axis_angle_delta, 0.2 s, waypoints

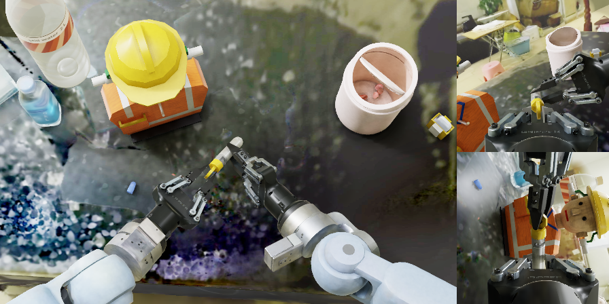R 503 -54 147, 84 43 -32, 39 -9 92, 20. L 468 -9 168, 61 -66 -44, -79 -57 -23, 18. Camera 160 19 1231, 30 -6 -95, -19 -98 0

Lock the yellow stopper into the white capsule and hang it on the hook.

right position: 0.0 0.1 0.1; rotation: 0.46 -0.59 0.66 0.1; gripper: 0.0
left position: -0.5 0.4 0.4; rotation: -0.76 0.47 -0.45 0.1; gripper: 1.8
